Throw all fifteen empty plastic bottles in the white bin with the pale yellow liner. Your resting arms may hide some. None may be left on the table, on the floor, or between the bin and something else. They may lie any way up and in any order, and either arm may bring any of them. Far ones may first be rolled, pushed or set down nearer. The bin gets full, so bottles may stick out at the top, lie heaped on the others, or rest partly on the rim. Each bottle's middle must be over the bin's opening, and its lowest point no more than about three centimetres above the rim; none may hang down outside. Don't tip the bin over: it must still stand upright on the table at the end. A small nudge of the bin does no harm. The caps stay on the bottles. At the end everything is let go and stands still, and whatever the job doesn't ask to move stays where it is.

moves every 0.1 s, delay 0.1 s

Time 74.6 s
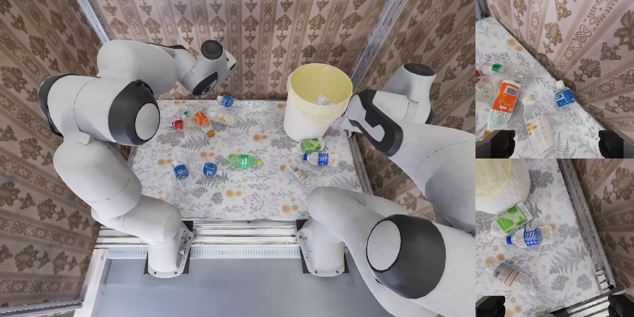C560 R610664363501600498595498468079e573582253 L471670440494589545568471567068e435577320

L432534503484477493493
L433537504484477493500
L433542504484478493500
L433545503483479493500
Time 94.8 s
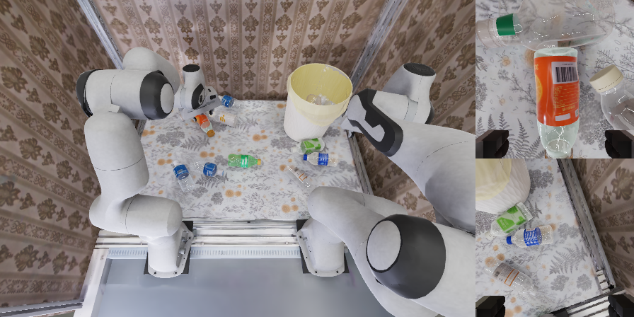C560 R610664363501600498595498468079e573582253 L450719434500600498587501549076e434593345

L499542505502497500500
L499530506502497500500
L499520506502498500500
L499512505
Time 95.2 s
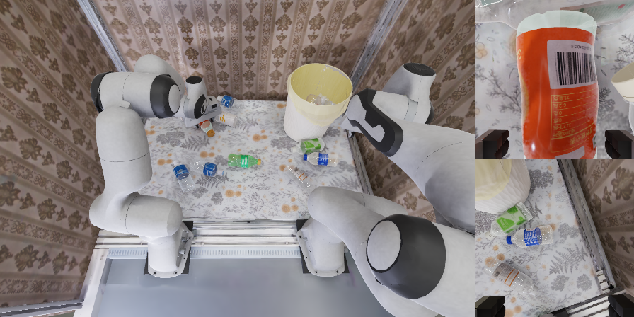C560 R610664363501600498595498468079e573582253 L450732434501600498587500549076e435600352

L499506505
L499502504
L499500503
L499500503502498501495
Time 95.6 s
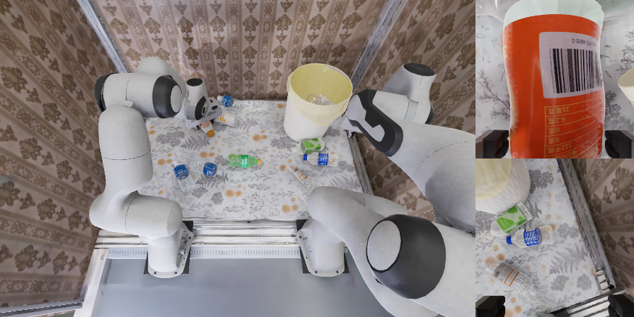C560 R610664363501600498595498468079e573582253 L450734434501600498587500549076e435602354

L499500502502498501495
L499500502501498501491
L499500501501498501491
L499500500500499500491
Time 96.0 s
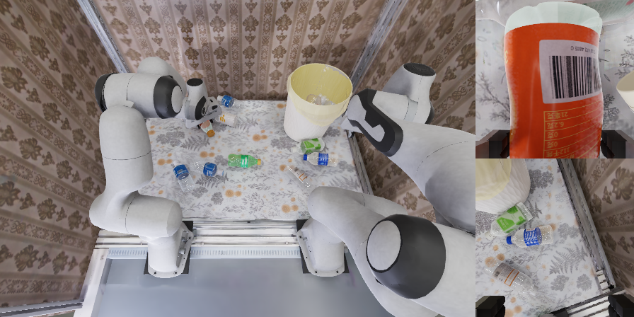C560 R610664363501600498595498468079e573582253 L450734435500600499586500550063e435602354

L499500500500500500491
L500500499500500500495
L500500499500500500495
L500500499500500500491
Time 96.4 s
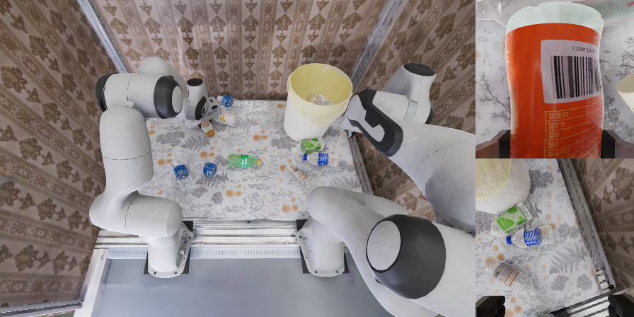C560 R610664363501600498595498468079e573582253 L450734435500600500586500551056e435602354

L500500499500500500495
L500500499500500500495
L500500499500500500495
L503489499500500500506
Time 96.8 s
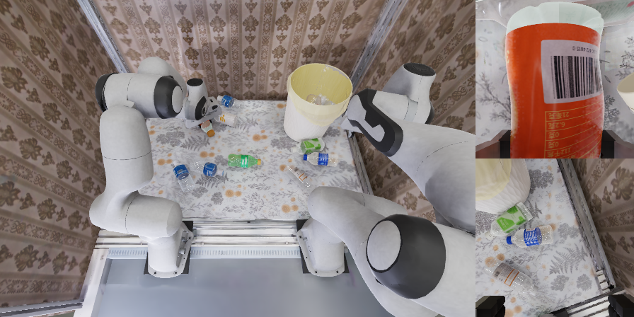C560 R610664363501600498595498468079e573582253 L450734435500600500586500551055e436601353

L506479499
L516460498
L526444497
L539427494
L548417491500501500500
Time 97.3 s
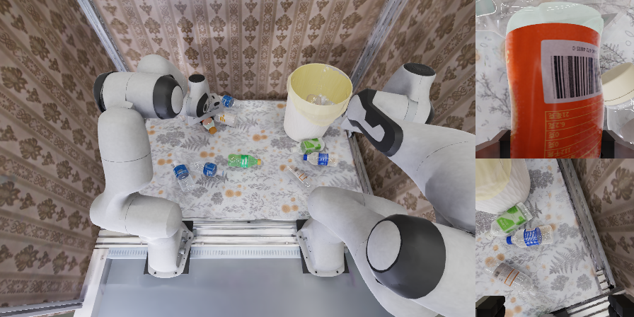C560 R610664363501600498595498468079e573582253 L454727437500600502586499551055e437598350

L554413490504504501500
L555414489509507502500
L554419487514510503500
L553424485516511503500
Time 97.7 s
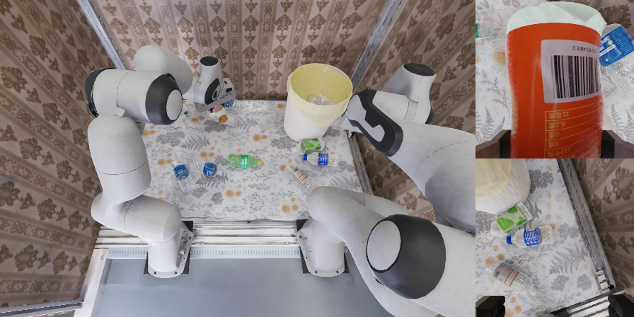C560 R610664363501600498595498468079e573582253 L471703438499599510588496546055e441589339

L551428484519512503500
L550431485522513502500
L548434486524514502500
L547436487524515503500
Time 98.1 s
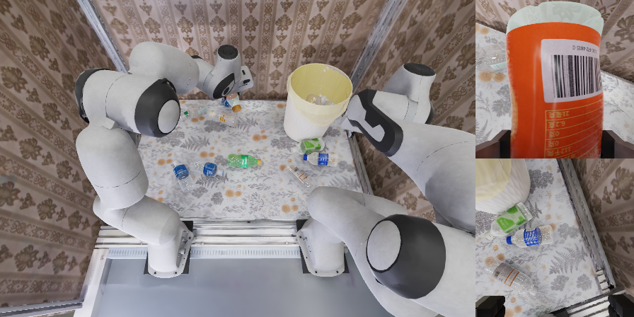C560 R610664363501600498595498468079e573582253 L492680438499594534595490530055e443582328

L547438488525515503500
L547438490525515503500
L549439492526515503500
L550439495526514503500
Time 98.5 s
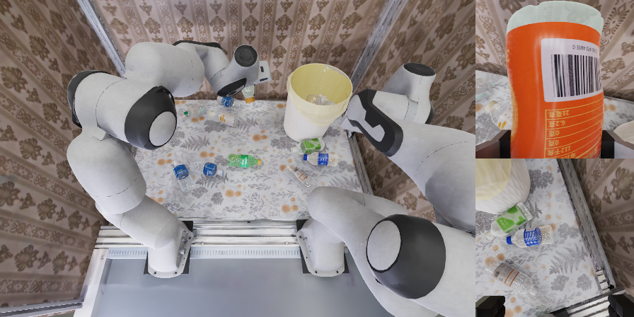C560 R610664363501600498595498468079e573582253 L508664436503583555598488513055e444579321

L554440499526514503500
L557440502526513502500
L562443504525513502500
L566445507525513502500
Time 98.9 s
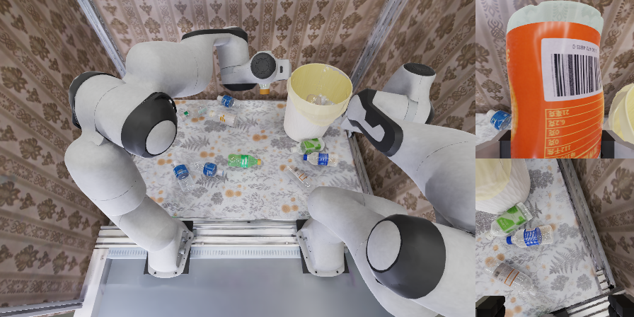C560 R610664363501600498595498468079e573582253 L526648434511566575599491493055e446578318

L574454510523512502500
L580461514522510502500
L585479517518507502500
L589493519515504501500
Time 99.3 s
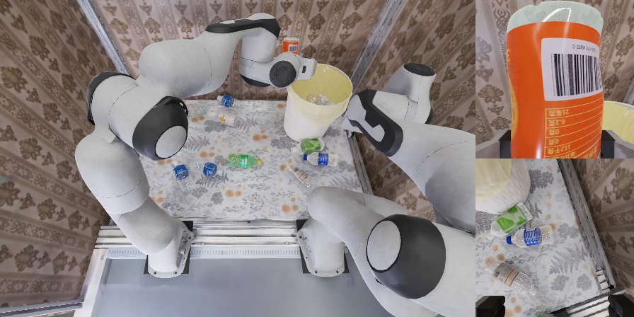C560 R610664363501600498595498468079e573582253 L551634433524546585597497474055e455583321

L579515520510501501500
L567530521507499500500
L546537521504497499500
L530536521504497499500
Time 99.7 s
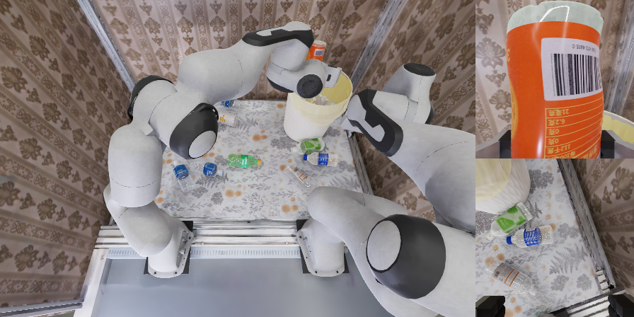C560 R610664363501600498595498468079e573582253 L570642434527542587595500470055e466591327

L516525519503496499500
L508515516504496499500
L503503514504496498500
L501496512504496498500
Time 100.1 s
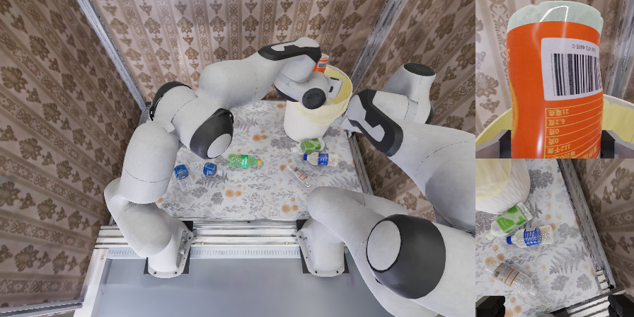C560 R610664363501600498595498468079e573582253 L576655436527542587595500470055e472599332

L500491510504496499523
L499488509503496499523
L498487509503496499515
L498487509503496499500
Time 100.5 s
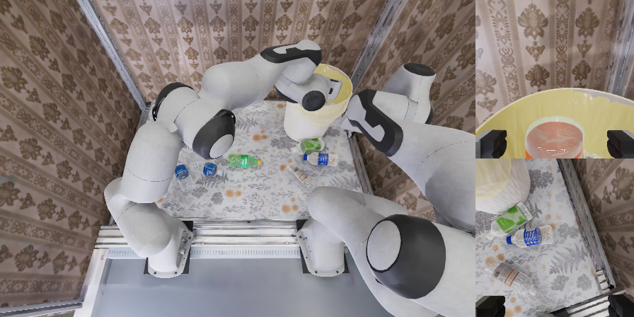C560 R610664363501600498595498468079e573582253 L577656437527541587595500470080e473600333

L498488509503496499500
L498489509503496500500
L498490507502497500500
L499494505
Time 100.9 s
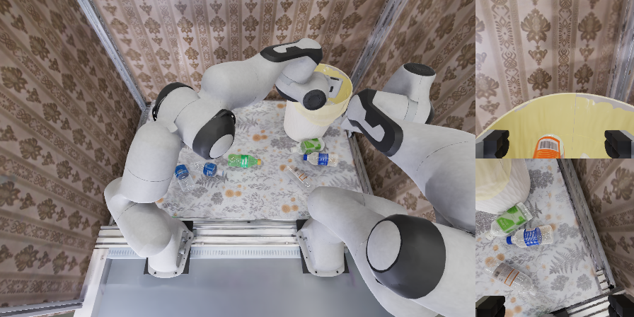C560 R610664363501600498595498468079e573582253 L576654438525539588596500473076e473600333

L500498502
hold
hold
hold
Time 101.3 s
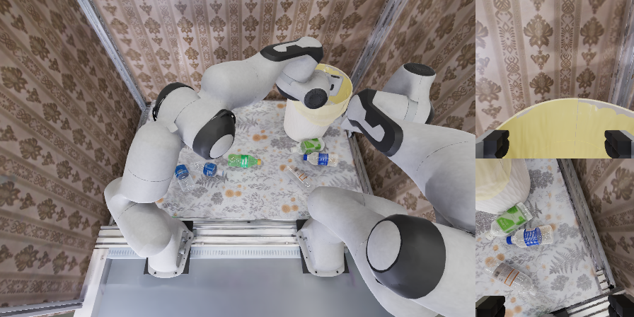C560 R610664363501600498595498468079e573582253 L576653439525538589596500473076e473601333

hold
hold
hold
hold
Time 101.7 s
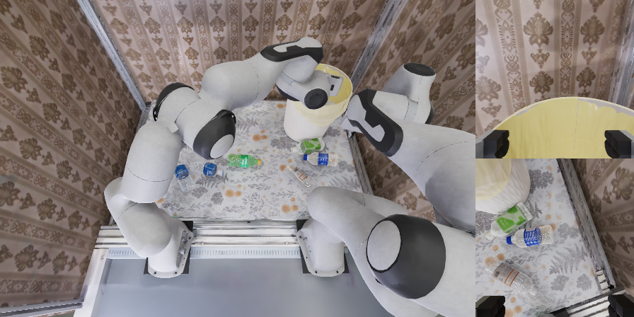C560 R610664363501600498595498468079e573582253 L576653439524539589596500474076e474601333

L491496498
L482492495498501501500
L461490494496503503500
L441488491493504505500
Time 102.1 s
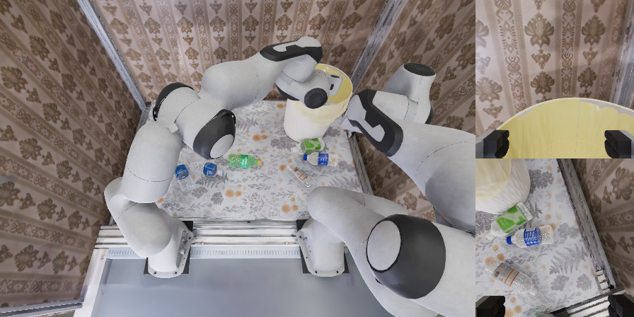C560 R610664363501600498595498468079e573582253 L575653439524539589597501474076e472600333

L417489490488507507500
L400491489484508508500
L390496488482509509500
L387500486480510510500
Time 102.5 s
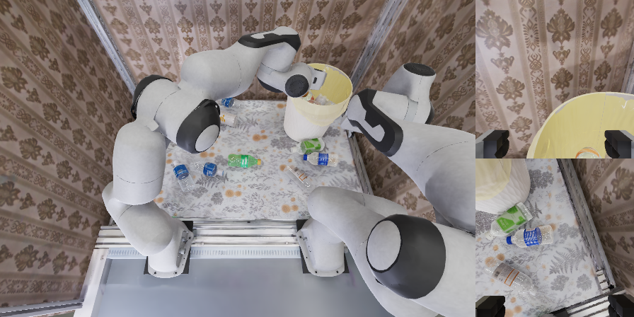C560 R610664363501600498595498468079e573582253 L556650442525548584595505469076e463592331

L396506483481510510500
L422508479485509508500
L434509477486509508500
L452509476489509506500
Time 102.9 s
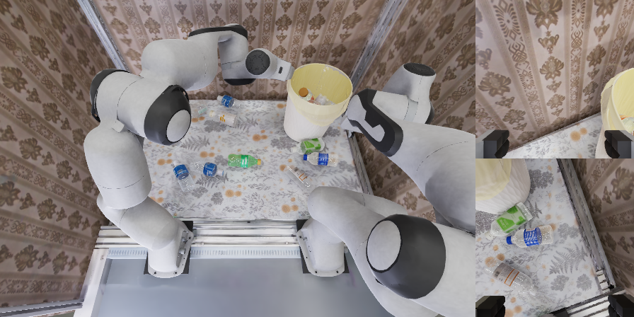C560 R610664363501600498595498468079e573582253 L528651444524564573593508463076e449583327

L451510479488509507500
L455509482490508505500
L444511486489509507500
L451510486491507507500
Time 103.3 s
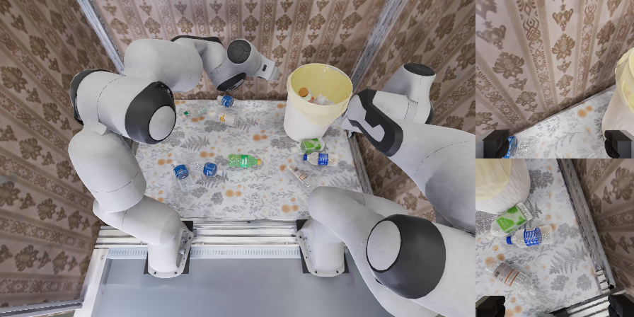C560 R610664363501600498595498468079e573582253 L513654444525575562589507455076e441580325

L439516488487509510500
L429521491484510512500
L419528495482512513500
L414533499481512514500
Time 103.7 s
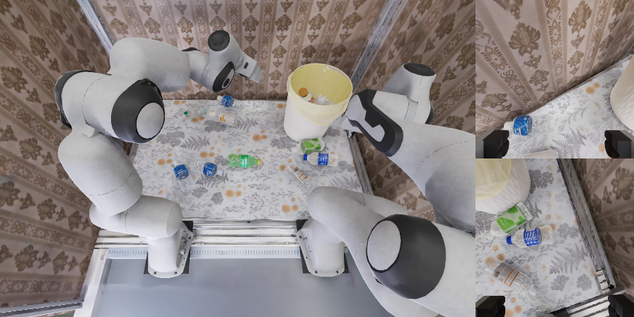C560 R610664363501600498595498468079e573582253 L498659444523584549585507448076e437579324

L416539502481512514500
L421543506481512513500
L428547512482512512500
L431552518482511511500
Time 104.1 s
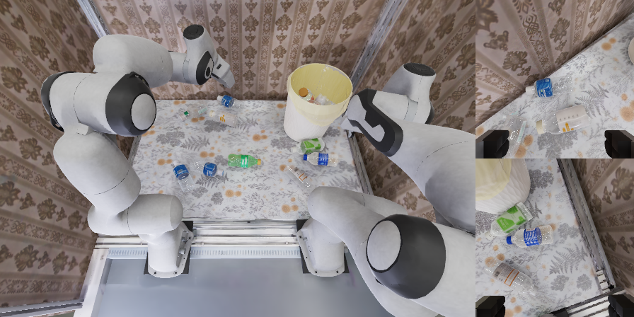C560 R610664363501600498595498468079e573582253 L471670445514595529578507438076e431580327

L433558523483510510500
L433562527484510511500
L439560527487508509500
L445557527489507508500
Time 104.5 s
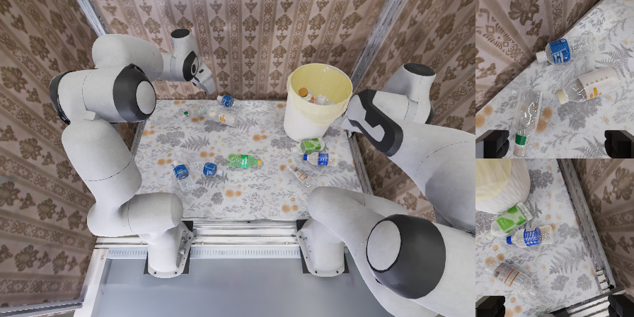C560 R610664363501600498595498468079e573582253 L447688451506600508571502429076e426587339

L455548524492506506500
L463540521494505505500
L473530517497503504500
L479522514498502503500
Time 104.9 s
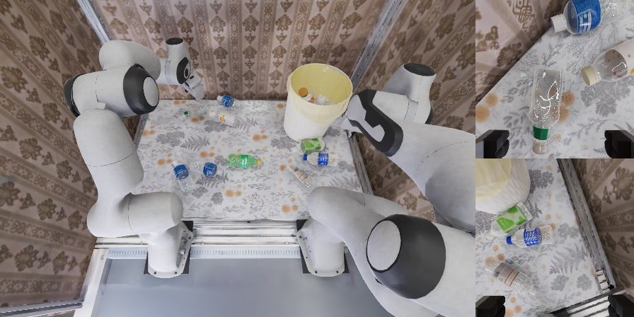C560 R610664363501600498595498468079e573582253 L435701455502600501568499427076e422596349

L485514510
L489509507
L492504504
L494501502
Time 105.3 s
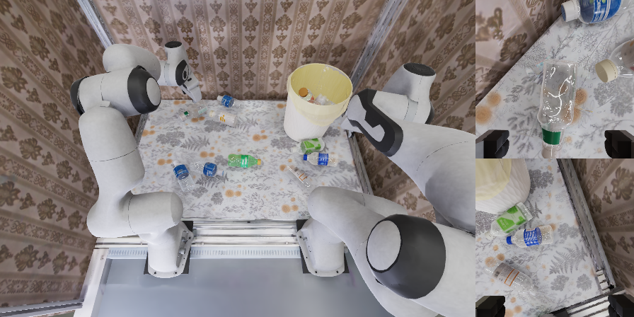C560 R610664363501600498595498468079e573582253 L432706458501600500568499426076e421600353

L494499501
L495499500
L496499499
L498500499
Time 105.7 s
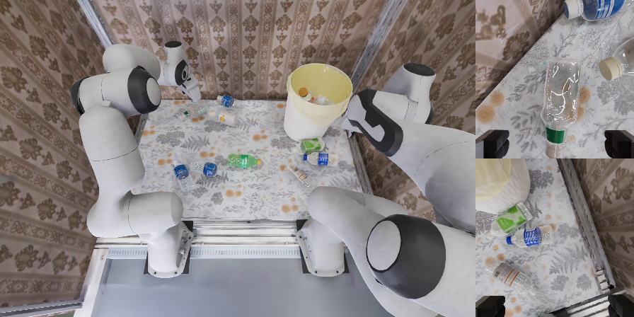C560 R610664363501600498595498468079e573582253 L430706459500600500567500426076e421600353

hold
hold
L502501499
hold
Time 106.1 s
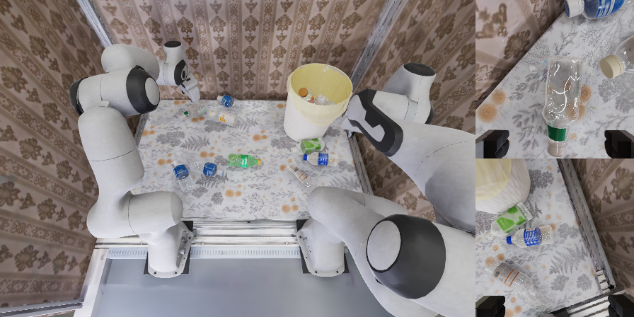C560 R610664363501600498595498468079e573582253 L430706459500600499566500425076e420600353

hold
hold
hold
hold
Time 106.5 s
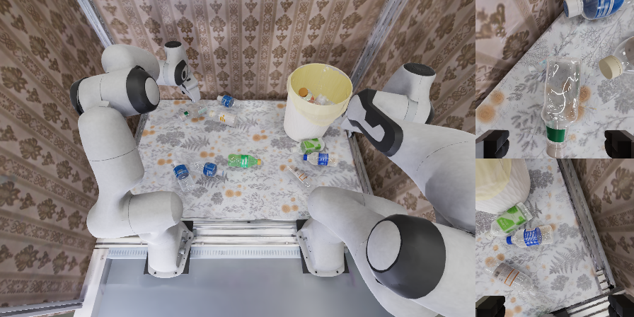C560 R610664363501600498595498468079e573582253 L430707459500600499566500425076e420601353

L501509497500501500500
L501518494500503500500
L502533494501506500500
L502545494501508500500
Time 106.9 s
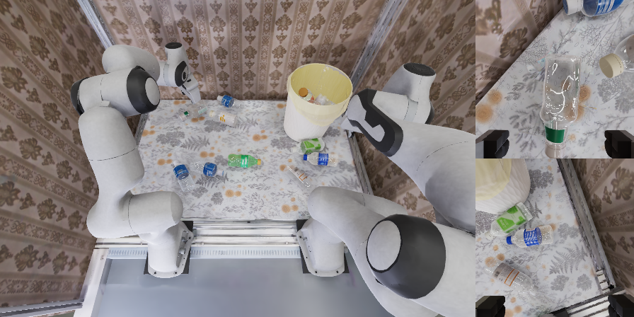C560 R610664363501600498595498468079e573582253 L430709458499600498566499425076e420602354

L502553497502508499500
L501556499502508499500
L500549501502506499500
L499542502502505499500
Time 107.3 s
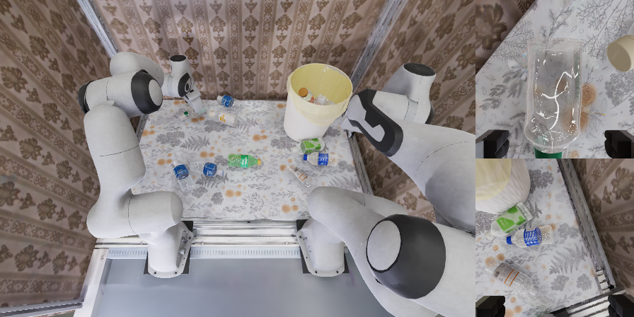C560 R610664363501600498595498468079e573582253 L431723456500600497562498422076e419607358

L497530505503503500500
L496521507503503500500
L496513508503503500500
L497508508503503501500
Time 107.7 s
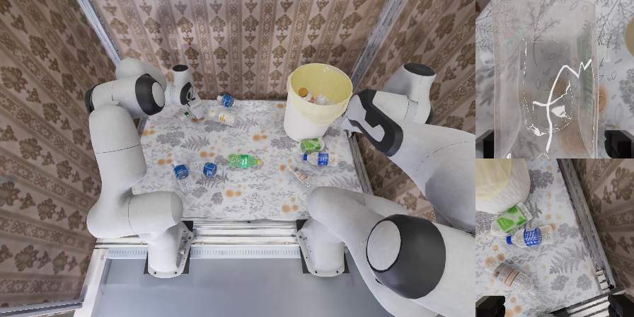C560 R610664363501600498595498468079e573582253 L432733454501600497561497421076e419612361

L497504508503503501500
L497502508503502501500
L497501507503502501495
L497501507503502501495
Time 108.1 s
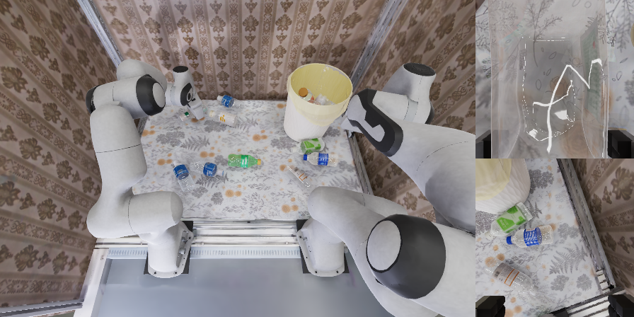C560 R610664363501600498595498468079e573582253 L432734455500600497561498421075e418613362

L498502506503502501491
L498502505502502501491
L500502503501502500491
L501501502501501500491
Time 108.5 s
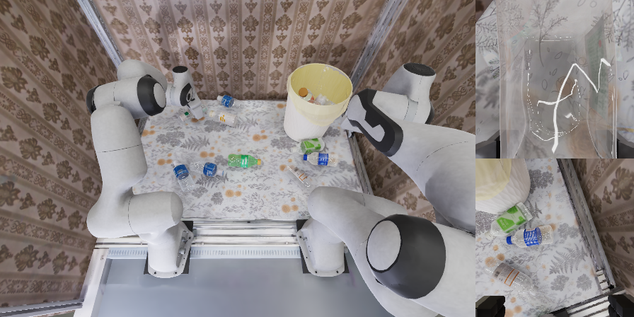C560 R610664363501600498595498468079e573582253 L431734456500600499560500420060e419614362

L501501501500501500495
L501501500500500499495
L501501500500500499495
L500501500500499499506
